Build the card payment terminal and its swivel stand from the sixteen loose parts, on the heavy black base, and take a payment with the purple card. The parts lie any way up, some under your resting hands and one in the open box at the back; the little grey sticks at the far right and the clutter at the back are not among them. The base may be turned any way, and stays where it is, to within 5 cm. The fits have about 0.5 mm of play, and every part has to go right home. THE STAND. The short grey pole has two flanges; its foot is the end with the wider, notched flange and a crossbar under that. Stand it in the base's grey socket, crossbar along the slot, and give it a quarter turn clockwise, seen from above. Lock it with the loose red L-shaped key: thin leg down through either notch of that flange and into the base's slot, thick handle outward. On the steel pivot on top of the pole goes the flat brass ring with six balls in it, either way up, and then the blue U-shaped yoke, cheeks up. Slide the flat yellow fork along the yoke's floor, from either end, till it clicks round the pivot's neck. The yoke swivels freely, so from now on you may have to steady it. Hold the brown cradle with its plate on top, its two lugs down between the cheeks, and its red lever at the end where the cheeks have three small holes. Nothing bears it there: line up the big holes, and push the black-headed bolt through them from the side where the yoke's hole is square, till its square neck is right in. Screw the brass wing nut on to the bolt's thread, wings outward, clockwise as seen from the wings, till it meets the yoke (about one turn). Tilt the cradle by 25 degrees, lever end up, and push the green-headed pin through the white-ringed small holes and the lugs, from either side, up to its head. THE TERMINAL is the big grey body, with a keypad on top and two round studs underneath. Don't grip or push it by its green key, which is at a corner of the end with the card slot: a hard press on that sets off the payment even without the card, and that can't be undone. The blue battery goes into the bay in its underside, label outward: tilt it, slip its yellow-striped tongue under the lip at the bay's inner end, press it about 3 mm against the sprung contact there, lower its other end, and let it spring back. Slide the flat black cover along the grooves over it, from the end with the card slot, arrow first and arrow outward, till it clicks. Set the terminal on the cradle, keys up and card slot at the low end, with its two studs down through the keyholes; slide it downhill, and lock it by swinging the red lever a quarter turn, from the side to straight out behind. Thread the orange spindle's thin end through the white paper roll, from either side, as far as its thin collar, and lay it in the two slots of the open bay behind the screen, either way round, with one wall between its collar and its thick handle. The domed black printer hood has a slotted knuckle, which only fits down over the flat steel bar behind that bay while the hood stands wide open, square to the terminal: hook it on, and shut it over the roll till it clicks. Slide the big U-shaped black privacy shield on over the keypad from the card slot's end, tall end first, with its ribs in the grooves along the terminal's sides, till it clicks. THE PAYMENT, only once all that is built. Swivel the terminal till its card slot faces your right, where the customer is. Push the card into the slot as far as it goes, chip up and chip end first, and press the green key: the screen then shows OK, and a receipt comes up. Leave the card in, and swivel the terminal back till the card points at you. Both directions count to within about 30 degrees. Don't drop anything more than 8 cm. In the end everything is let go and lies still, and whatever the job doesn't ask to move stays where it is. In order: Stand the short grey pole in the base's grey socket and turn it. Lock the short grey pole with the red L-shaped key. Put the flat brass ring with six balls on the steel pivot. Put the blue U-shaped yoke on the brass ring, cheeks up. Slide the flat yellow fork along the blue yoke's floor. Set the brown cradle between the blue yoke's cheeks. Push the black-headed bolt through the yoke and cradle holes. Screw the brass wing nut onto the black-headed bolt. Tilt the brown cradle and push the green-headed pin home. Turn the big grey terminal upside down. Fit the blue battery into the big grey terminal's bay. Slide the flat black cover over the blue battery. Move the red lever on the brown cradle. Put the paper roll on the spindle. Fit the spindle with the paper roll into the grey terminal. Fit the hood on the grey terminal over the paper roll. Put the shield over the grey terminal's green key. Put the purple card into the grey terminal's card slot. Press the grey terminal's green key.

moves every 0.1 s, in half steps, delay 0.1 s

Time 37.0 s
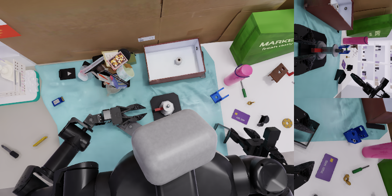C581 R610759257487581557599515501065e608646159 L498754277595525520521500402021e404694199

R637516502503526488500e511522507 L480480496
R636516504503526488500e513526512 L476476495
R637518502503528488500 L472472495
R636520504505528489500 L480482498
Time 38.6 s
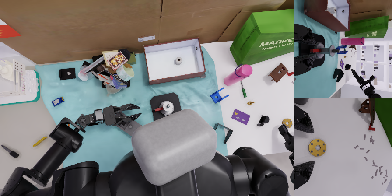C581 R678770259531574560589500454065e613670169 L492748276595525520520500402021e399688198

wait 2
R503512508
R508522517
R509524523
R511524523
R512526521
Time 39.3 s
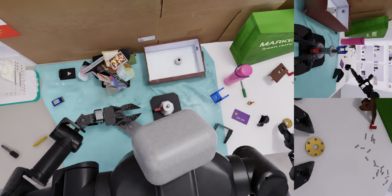C581 R680774262531574560589500454065e614673172 L492748276595525520520500402021e399688198

R511526523
R504514515
R499504508
hold
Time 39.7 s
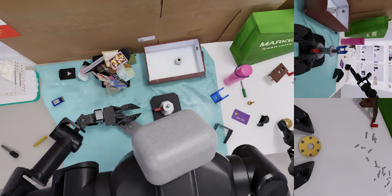C581 R682778265531574560589500454065e616676175 L492748276595525520520500402021e399688198

hold
R500502500
R500504500
R500504502
R500504502
R500504502
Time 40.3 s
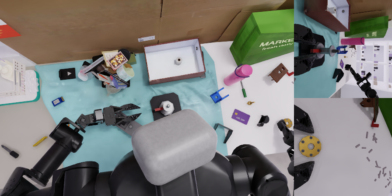C581 R682779265531574560589500454065e616677176 L492748276595525520520500402021e399688198

R498506500
R498506502
R498506500
R500500500
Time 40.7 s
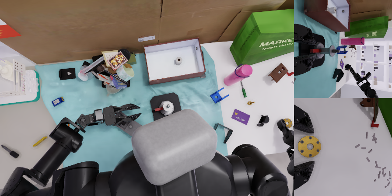C581 R682779265531574560589500454065e616677176 L492748276595525520520500402021e399688198

R500500500
hold
hold
hold
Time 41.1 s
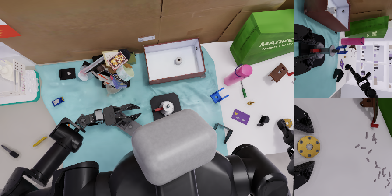C581 R682779266531574560589500454065e616677176 L492748276595525520520500402021e399688198

R498496496
R497492494
R498494496500502500460
R500496500500502500460
R500498502500500500460
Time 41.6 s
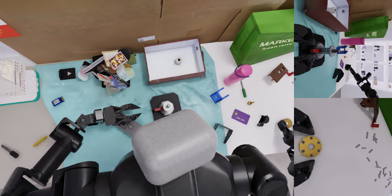C581 R682779265531574559589500454054e616676176 L492748276595525520520500402021e399688198

R502498500500500500460
R502498500500500500460
R500498500500500500460
hold
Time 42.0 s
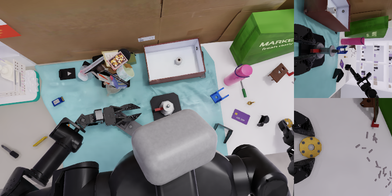C581 R682778265531574559589500454050e616675175 L492748276595525520520500402021e399688198

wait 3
R498466502502498500490
R494432501
R455418507507482509490
R414424510510466517490
R395436506512460521490
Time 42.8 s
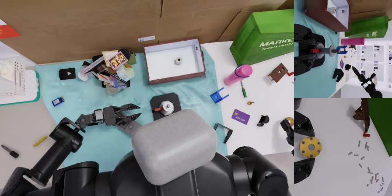C581 R675766266521573564592506462050e616668171 L492748276595525520520500402021e399688198

R392440508512460519490e489462477
R388450507512458517490e488476483
R386454511514456516490
R382460513513454514490
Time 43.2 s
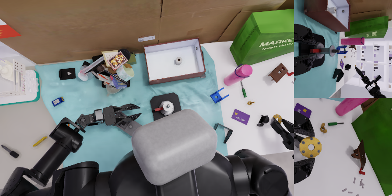C581 R652754269490568573597522493050e615660166 L492748276595525520520500402021e399688198

R378466510511454511490
R376470512511452507490
R374472510511452505490
R372474512512454503490e502508502
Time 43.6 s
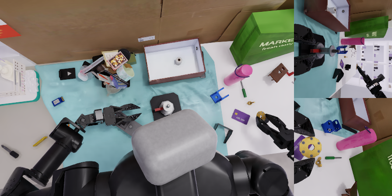C581 R627747271461560570592528527050e616658166 L492748276595525520520500402021e399688198

R372476512510454501490e502512504
R371476515510456499490
R369476517510456497490
R368480513511458495490
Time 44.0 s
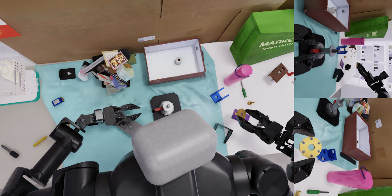C581 R602742274441556558579524556050e618658168 L492748276595525520520500402021e399688198

R368482511509458491490
R368486511507462489490
R366488513507462489490e528518535
R366490511506464487490e531528546
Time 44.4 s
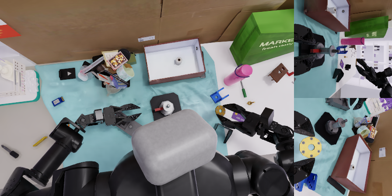C581 R577740276431558543562516577050e624659174 L492748276595525520520500402021e399688198

R367488517508468487490
R363492515508470487490
R364498513506472485490
R364504511504474484490
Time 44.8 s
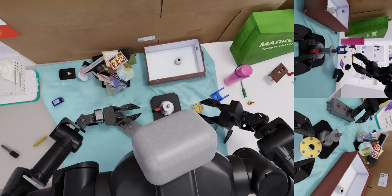C581 R552740279431566531546507589050e632666189 L492748276595525520520500402021e399688198

R364508513504476484490
R382510511504480486490
R396506512505482489490
R433498508505488494490
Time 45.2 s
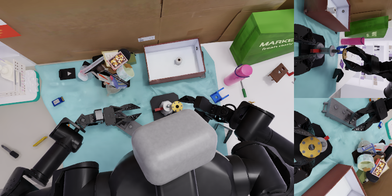C581 R530744281436574522535502594050e636679216 L492748276595525520520500402021e399688198

R467490506504494502490
R496496504
hold
hold
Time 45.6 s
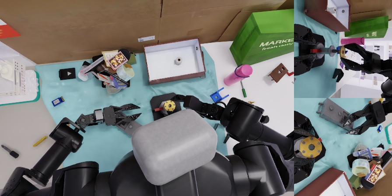C581 R524743282436573521531500595050e632686224 L492748276595525520520500402021e399688198

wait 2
R496508502
R492512503500498498490
R492508501
R494502501
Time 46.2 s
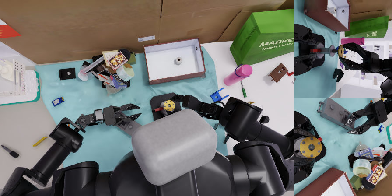C581 R523744282436574521531500595050e631687225 L492748276595525520520500402021e399688198

hold
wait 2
R500502500
R500506500
R500508500
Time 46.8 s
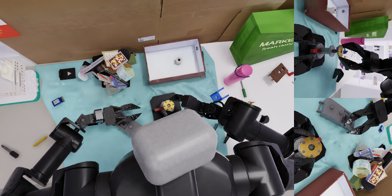C581 R523745282436574521530500595050e631687225 L492748276595525520520500402021e399688198

R500506498
R500506498
R498506498
R500508498
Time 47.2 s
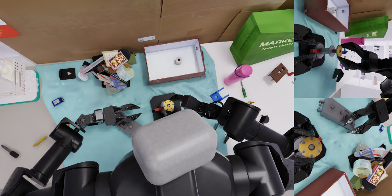C581 R523746282436574521530500595050e631687225 L492748276595525520520500402021e399688198

R500506500
R500506500
R500508500
R500508500
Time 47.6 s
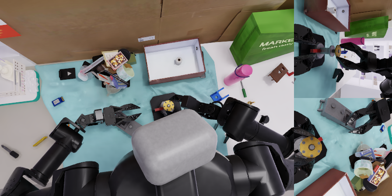C581 R523747282436574521530500595050e631687225 L492748276595525520520500402021e399688198

R500506498
R500506498e505492509
R500506498e505492509
R500508500
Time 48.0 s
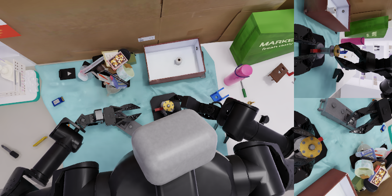C581 R523749282436574521531500595050e632687225 L492748276595525520520500402021e399688198

R500506500
R500506500
R500506500
R500508500
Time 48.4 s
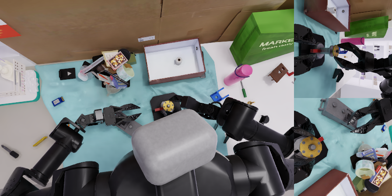C581 R523750282436574521530500595050e632686226 L492748276595525520520500402021e399688198

R500504500
R500506500
R498506500
R500508500
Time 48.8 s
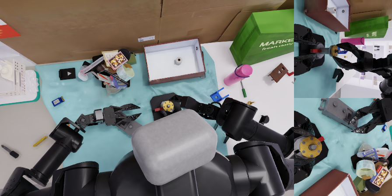C581 R523751282436574521530500595050e632686226 L492748276595525520520500402021e399688198

R500504500
R500506500
R500506500
R500508500
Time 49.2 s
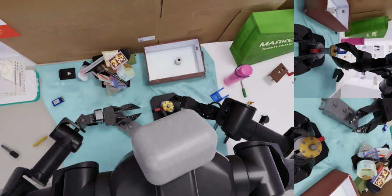C581 R523752282436574521530500595050e632687226 L492748276595525520520500402021e399688198

R500506500
R500504498
R500500500
hold
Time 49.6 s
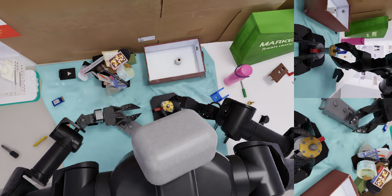C581 R522752282436574521530500595050e632687226 L492748276595525520520500402021e399688198

R500498500
hold
hold
R500500500500500500514
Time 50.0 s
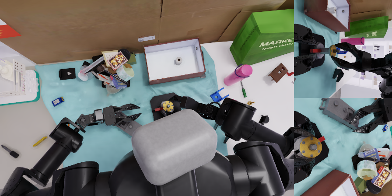C581 R522752282436574520530500595050e631687226 L492748276595525520520500402021e399688198

R500500500500500500512
R500498500500500500511
hold
hold
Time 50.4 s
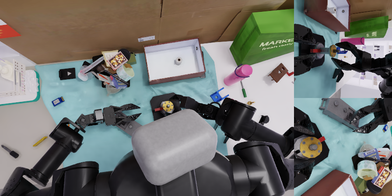C581 R522753282436574520530500595060e632686226 L492748276595525520520500402021e399688198

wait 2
R523474495
R544450487
R557458492500504498507
R561478497498508496507
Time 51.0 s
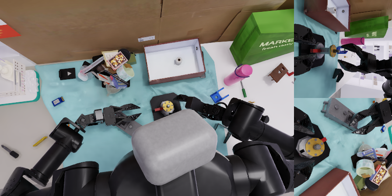C581 R528746281436574521531500595061e636680224 L492748276595525520520500402021e399688198

R564498503496512496506
R561506509496512496500
R587518514491524495500
R609524518489536495500
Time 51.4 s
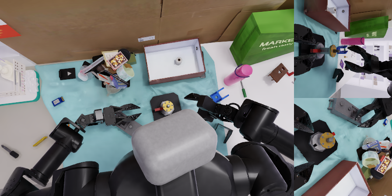C581 R540745283440576525539501592067e640670216 L492748276595525520520500402021e399688198

R625528518486546496500
R625530514486552500500
R631534515488550499500
R631536515491542495500
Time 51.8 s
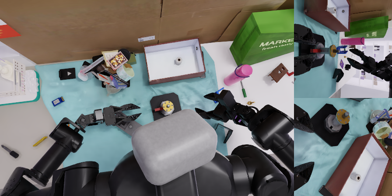C581 R563749287450579536565508575067e636669198 L492748276595525520520500402021e399688198

R631538517491534489500
R629540515492528485500
R611534517493522487500
R595530515493520489500
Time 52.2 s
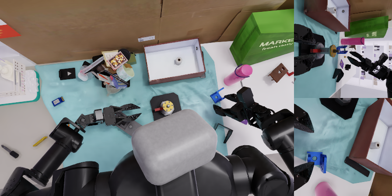C581 R588757290464584541581506558067e632669191 L492748276595525520520500402021e399688198

R553516510497512494500
R518506504
hold
hold
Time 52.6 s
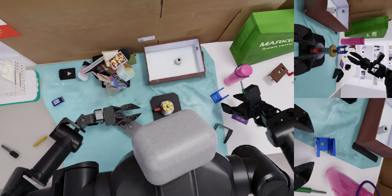C581 R597759292470586541585504552067e632671191 L492748276595525520520500402021e399688198

R495514506
R493526511
R490532513
R488532513500498500500
R488532513
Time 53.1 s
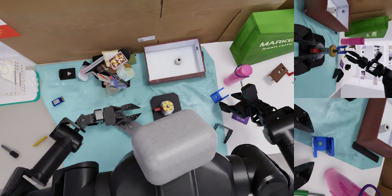C581 R595764294470586542585504552067e632673194 L492748276595525520520500402021e399688198

R491532511
R495520507498498500460
R498508502498498500460
R500502498500500500460
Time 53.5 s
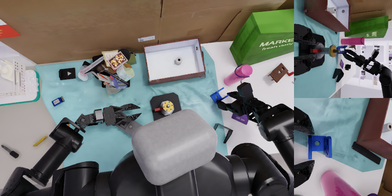C581 R594768296470586541585504553056e633675198 L492748276595525520520500402021e399688198

R500504496500500500460
R500504496500500500460
R500504496498500500460
R500504496
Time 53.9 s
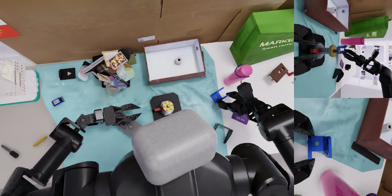C581 R594768296470586542585504553052e633675198 L492748276595525520520500402021e399688198

R500504496
R500504496
R500504496
R500504496
R500504496
R500504496
R500504496
R498472496500498502490
R496440496
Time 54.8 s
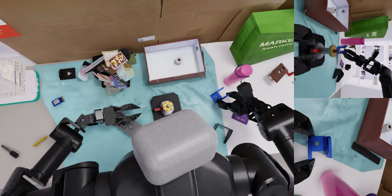C581 R594768296470586541584504553052e633675198 L492748276595525520520500402021e399688198

R468418502507482513490
R441420501511468523490
R434438494511460523490
R434452492512458521490
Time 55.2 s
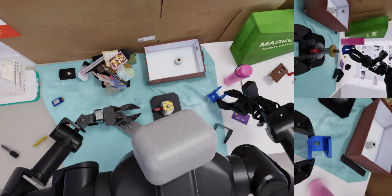C581 R585754295454580538574511566052e635670196 L492748276595525520520500402021e399688198

R435460491512456519490
R435466489510456517490
R431470488509454513490
R430470492511452511490
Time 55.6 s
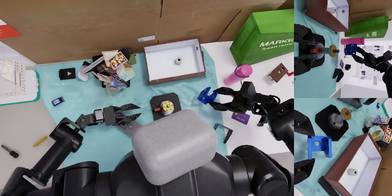C581 R571746292433570525547514587052e638666201 L492748276595525520520500402021e399688198

R430470494511450507490
R432472492509452505490
R428472494510450501490e517486597
R430476492510450497490
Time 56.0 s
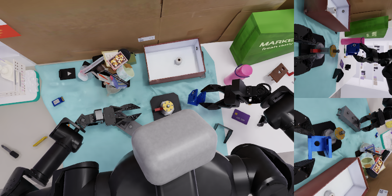C581 R557740290424565505514510599052e642664217 L492748276595525520520500402021e399688198

R430476494513450493490
R438480493511456491490
R462486498507470491490
R448482496509466489490e467590528
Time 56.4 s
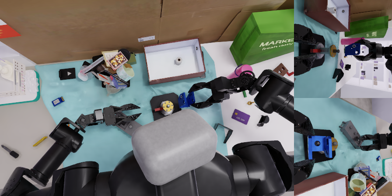C581 R546737288430570486484504599052e643660238 L492748276595525520520500402021e399688198

R428476498512458487490
R414474498514454485490
R418480499514454481490
R426484496512458481490
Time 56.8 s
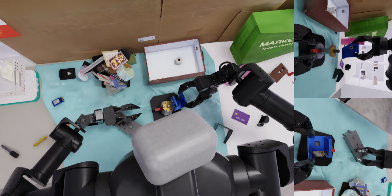C581 R535736287446579472457503590052e633678248 L492748276595525520520500402021e399688198

R434488496510464481490
R460494497505480489490
R482496500502494498490
hold
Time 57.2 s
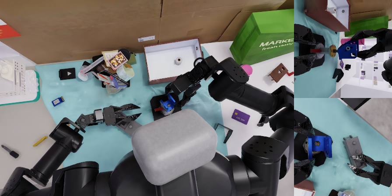C581 R524735286460586467441504581052e621685262 L492748276595525520520500402021e399688198

hold
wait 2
R500504502
R502508500
R502508500
